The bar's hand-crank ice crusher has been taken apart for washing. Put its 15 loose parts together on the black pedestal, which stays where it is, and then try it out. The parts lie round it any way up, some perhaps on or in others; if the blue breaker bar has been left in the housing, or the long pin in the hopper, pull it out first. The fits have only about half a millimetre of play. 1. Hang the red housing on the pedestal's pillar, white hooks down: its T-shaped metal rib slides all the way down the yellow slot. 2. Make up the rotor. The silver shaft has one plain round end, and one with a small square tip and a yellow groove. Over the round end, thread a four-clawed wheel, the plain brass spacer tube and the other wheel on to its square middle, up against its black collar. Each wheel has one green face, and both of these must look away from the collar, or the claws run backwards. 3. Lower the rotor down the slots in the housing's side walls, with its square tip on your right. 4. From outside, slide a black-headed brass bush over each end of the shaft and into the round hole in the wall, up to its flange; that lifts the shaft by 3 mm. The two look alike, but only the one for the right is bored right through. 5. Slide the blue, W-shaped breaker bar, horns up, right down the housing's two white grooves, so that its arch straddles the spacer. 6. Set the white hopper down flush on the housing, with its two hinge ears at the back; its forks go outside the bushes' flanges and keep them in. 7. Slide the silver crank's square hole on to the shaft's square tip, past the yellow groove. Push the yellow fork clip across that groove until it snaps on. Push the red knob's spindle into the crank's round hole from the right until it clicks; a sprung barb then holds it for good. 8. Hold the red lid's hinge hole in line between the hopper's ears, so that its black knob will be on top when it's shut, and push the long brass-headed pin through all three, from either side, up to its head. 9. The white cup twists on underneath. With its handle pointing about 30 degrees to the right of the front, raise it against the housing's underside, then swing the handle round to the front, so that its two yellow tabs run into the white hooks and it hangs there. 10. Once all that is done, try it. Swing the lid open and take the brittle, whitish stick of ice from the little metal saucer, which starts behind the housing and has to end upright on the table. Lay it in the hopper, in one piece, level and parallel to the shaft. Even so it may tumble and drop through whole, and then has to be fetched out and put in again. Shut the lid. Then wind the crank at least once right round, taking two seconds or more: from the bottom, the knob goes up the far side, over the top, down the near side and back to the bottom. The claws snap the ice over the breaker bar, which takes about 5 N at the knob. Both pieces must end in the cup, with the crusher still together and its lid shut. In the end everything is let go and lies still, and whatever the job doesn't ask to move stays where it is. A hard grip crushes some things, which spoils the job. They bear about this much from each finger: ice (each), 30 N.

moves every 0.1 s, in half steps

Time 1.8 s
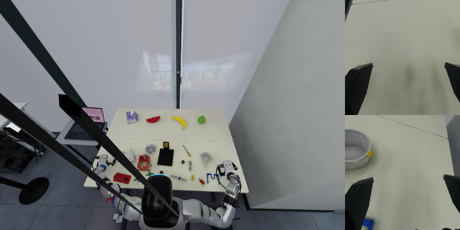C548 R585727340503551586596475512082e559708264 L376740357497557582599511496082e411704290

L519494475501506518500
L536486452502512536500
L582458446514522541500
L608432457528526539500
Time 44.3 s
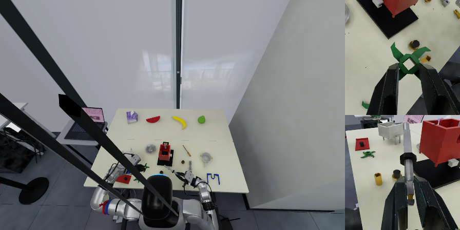C548 R499723323413509548548497587010e544722257 L451714329566569529563470428022e405690281

R448428504524514543491 L515388515478528445490
R466456500513506525491 L537420514477530441490
R480480497507500512491 L545452512475530443490
R490496494 L565478511480530445490
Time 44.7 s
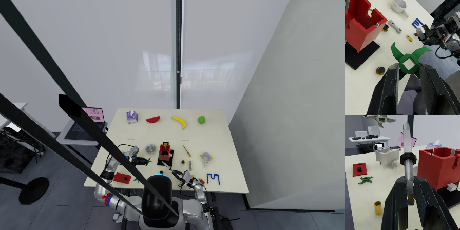C548 R494716324415493553553497585010e539725255 L459699332590543507532445423022e408688291

R492498494 L579484512490530444490
R492498496 L585496510500526450490
R492498496 L580498508506522454490
R494498496 L548498506507512472490
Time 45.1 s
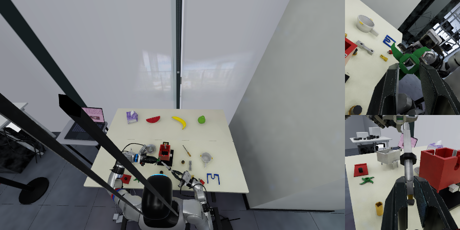C548 R494716324415493552553497585010e539725255 L474700333598514490501437422022e414698299

R496498498 L518496507505502488490
L498494506
L498494504
L500492504
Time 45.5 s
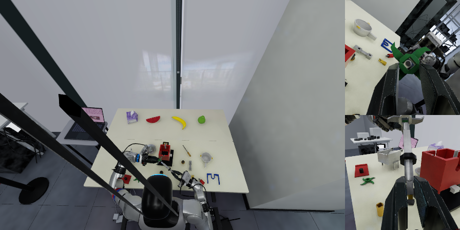C548 R493715324415493552552497585010e539725255 L475700333599512490499438422022e415700300

L500492504
L498492502
L500492502
L500494502
L500496500
hold
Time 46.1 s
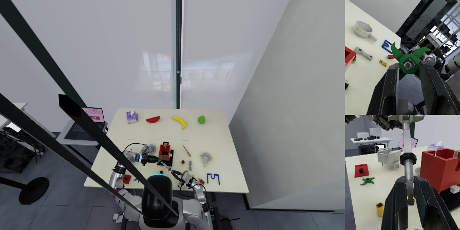C548 R493715324415493552552497585010e539725255 L475699334599512490500439421022e415700300

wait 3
L504504496
L508508494498500500490
L510508494
L510508494
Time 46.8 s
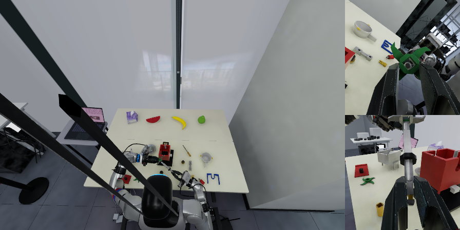C548 R493715324415493552552497585010e539725255 L476700333599512491500439421022e416701300

L510510492496500498490
L512510491
L512508491
L512508491500502500509
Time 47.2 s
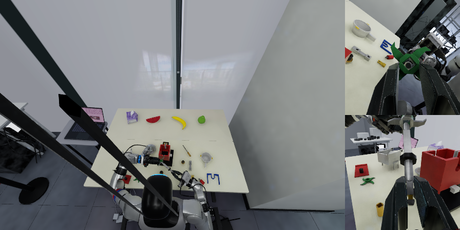C548 R493715324415493552552497585010e539725255 L478701332599511491499437422022e416702299

L510508492
L512510491504502498500
L512510491504504498500
L510506494
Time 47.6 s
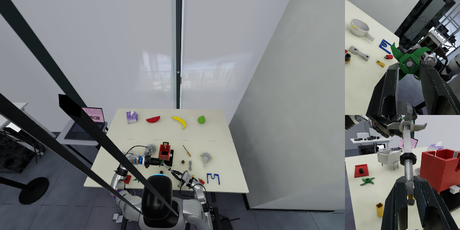C548 R493715324415492552553497585010e539725255 L479702331599510490498438421022e416704299

L510508494504504498500
L512512491506506498500
L510510492504504498500
L508508492500502502500
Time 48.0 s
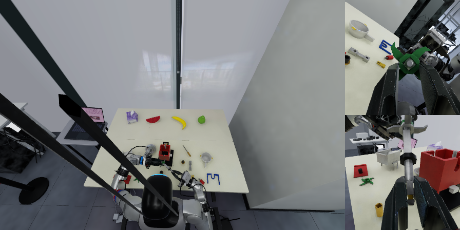C548 R493715324415492553553497585010e539725255 L480704330599510489497440420022e417705299

L508508492494498502500
L506506494492496504500
L504504494490494504500
L504504494490494504500
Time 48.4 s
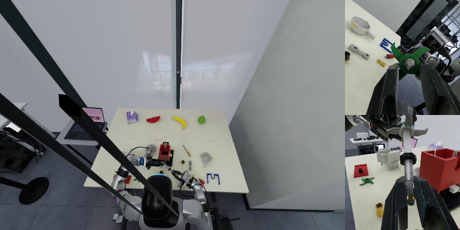C548 R493715324415493552553497585010e539725255 L481704330599512492501437422022e417705298

L504504494490496504500
L504504494498502500500
L506504494506506496500
L506506494510508494500
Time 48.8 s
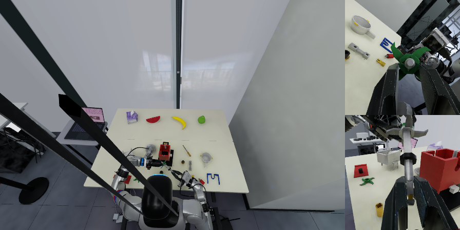C548 R493715324415492553553497585010e539725255 L482705329599512492501437422022e417706298

L508506494510510494500
L510508492502506498500
L510510492496500502500
L512510489
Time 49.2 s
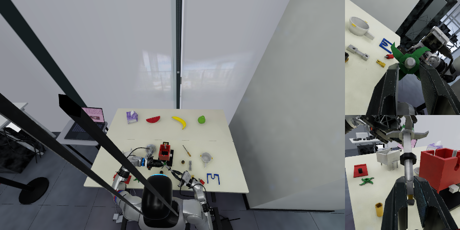C548 R494715324415493553553498585010e539725255 L483706329599511491500439421022e417707298

L513512487
L515512487
L515512485
L515512487
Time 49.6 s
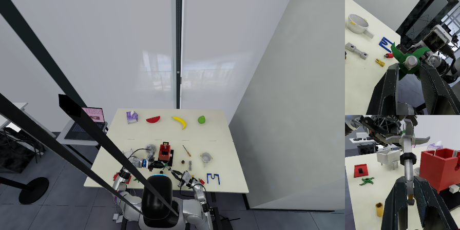C548 R493715324415493553553497585010e539725255 L485707328599511491500438422022e418708297

L514510489
L514510489
L513512487
L513512487
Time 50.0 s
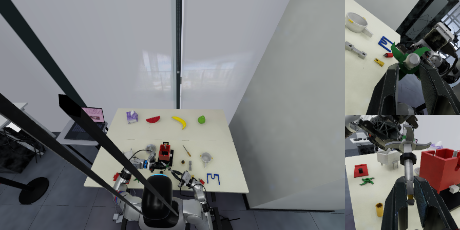C548 R493715324415493552553497585010e539725255 L487708326599511491500438422022e418709297

L514512489
L516512489
L514512489
L514512489
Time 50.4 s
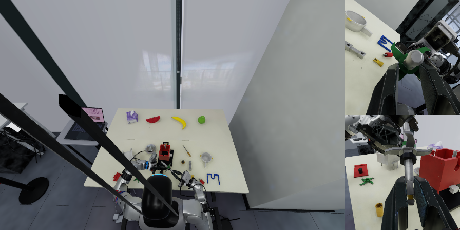C548 R493715324415493553553497585010e539725255 L489710325599511491500438422022e419711296

L514512489
L510510490
L506506494
L504506494
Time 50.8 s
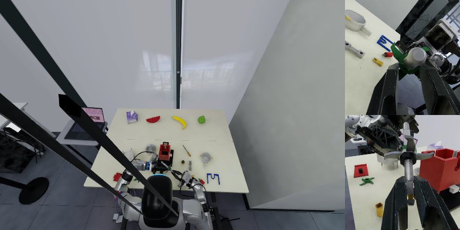C548 R493715324415493553553497585010e539725255 L489711325599511491500438422022e419712296

L504504496
L504504496
L504504496
L504504494
L504504494
L504504494
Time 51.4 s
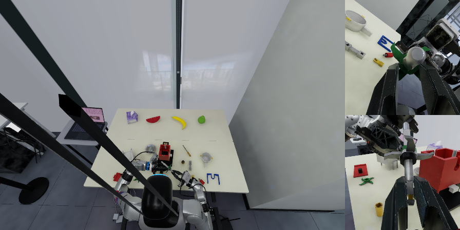C548 R494715324415493553553497585010e539725255 L490711325599511491500438421022e419712296

L502504494
L502502496
L502502494498502500514
L502502494498502500513
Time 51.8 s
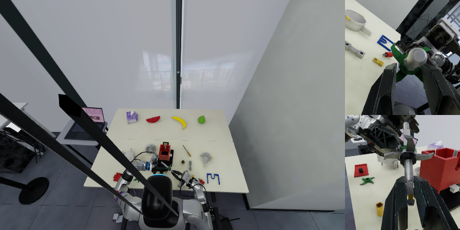C548 R493716324415493552553498585010e539725255 L490711324599511490499438421031e419712296

L502500496498502500508
hold
hold
hold
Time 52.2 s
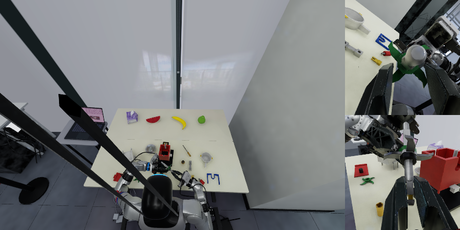C548 R493715324415493552553497585010e539725255 L490711324599511490499437422035e419712296

L486496507
L472494507
L454488510
L445484514
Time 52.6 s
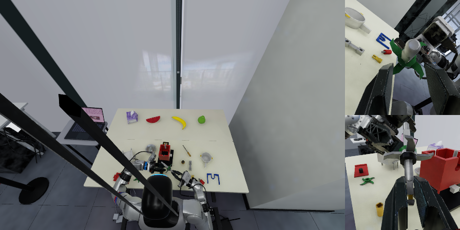C548 R493715324415493552553497585010e539725255 L485710325599512489499437422035e417709295

L437484517
L435482517
L435480519
L435478521
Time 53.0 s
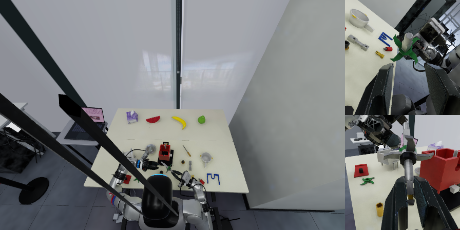C548 R493715324415493552553497585010e539725255 L474707327599511489499437423035e413704293

L456506508515492513500
L476540495525484529500
L489572476540484544500
L491584474552488552500
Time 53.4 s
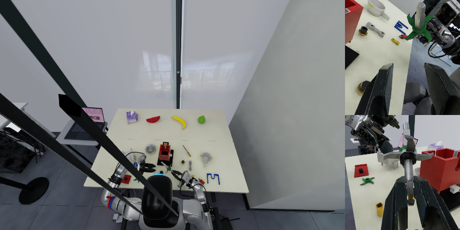C548 R493715324415493552553497585010e539725255 L469717325595530499516448416035e409703286

L491598470564498551500
L491606468570506547500
L491600470568516533500
L491592474563524521500
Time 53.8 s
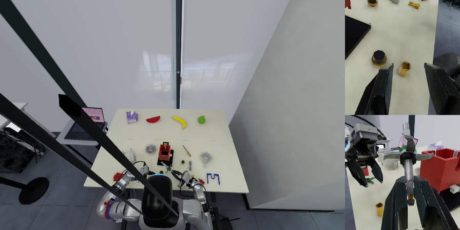C548 R493715324415493552553497585010e539725255 L467735319586549511521486403035e407705275

L495558484539518512500
L493532488518510509500
L496510492504506504500
L496508494
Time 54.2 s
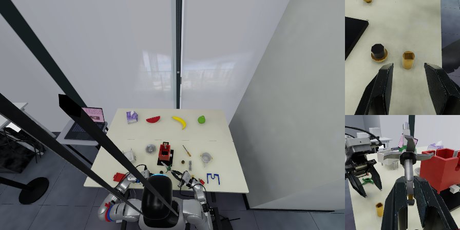C548 R493715324415493552553497585010e539725255 L467741318585551513515499401035e408708272

L498508494
L498506494
L500504496
hold
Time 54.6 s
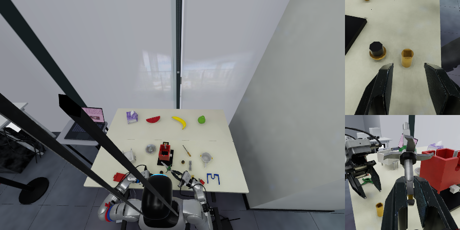C548 R493715324415493552553497585010e539725255 L466741318585551512515499401035e408708272

hold
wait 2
L512512501500498500500
L524524503500496500500
L530528507
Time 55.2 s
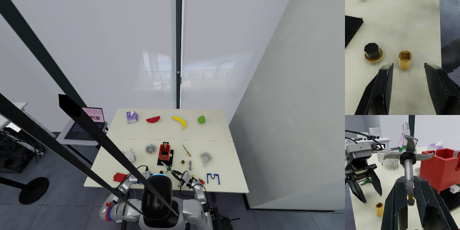C548 R493715324415493552553497585010e539725255 L469743317585551512515498401035e410710273

L528528509502496500500
L524524507
L520522507
L514514505
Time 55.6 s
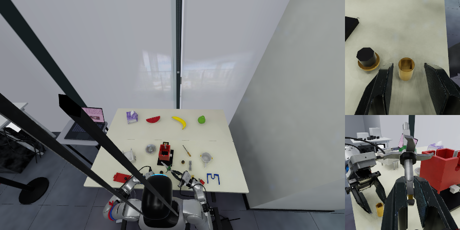C548 R493715324415493552553497585010e539725255 L474747318585550513515499401035e412714274

L510510506
L504504504
L502502506
L500500504502498502465
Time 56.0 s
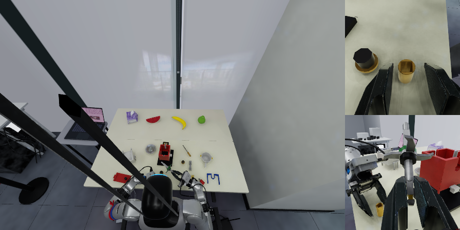C548 R493715324415493552553497585010e539725255 L475748318585551513515499401028e413715274

L500500504502498502465
L500500504500498500479
L502500502500498500484
L500500502500500500484
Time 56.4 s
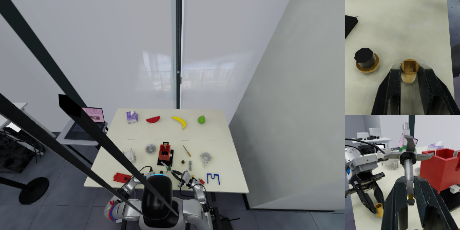C548 R493715324415493552553497585010e539725255 L475748318585551513516499401017e413715275

L500500502500500500484
L500492502
L500486502
L500464500
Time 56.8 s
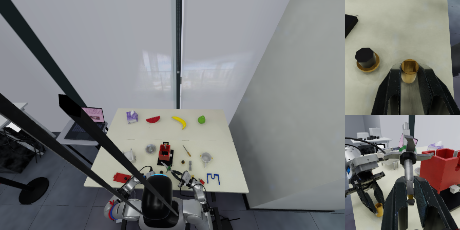C548 R493715324415493552553497585010e539725255 L474747318584552513516498401017e412714275

L502442502
L502452502
L504472502
L502488502
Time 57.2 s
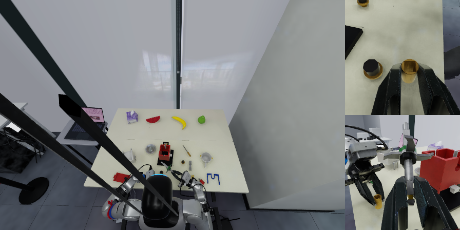C548 R493715324415493552553497585010e539725255 L475741318585552513516498401017e411711276

L500494502
L500494502
L500494502
L502494502
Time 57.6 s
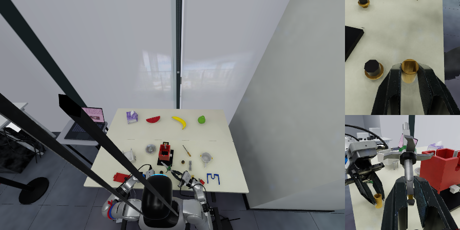C548 R493715324415493552553497585010e539725255 L475741318585551513516498401017e411711276

hold
hold
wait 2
R498488504504490510491 L492466502500500498490
R494476508509478522491 L484434503498502494490
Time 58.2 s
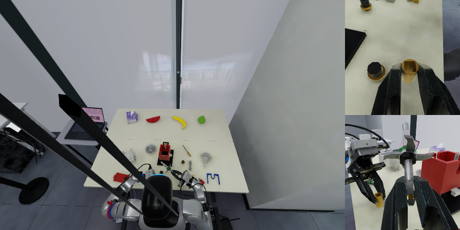C548 R493714324413489549549497587010e539725258 L474738319585551514516499401017e410709276

R495466514514466535491 L478396503496506490490
R497464514514460541491 L476376501493510486490
R499468514512462540491 L474364503493510484490
R499472512510466536491 L474362505493510482490
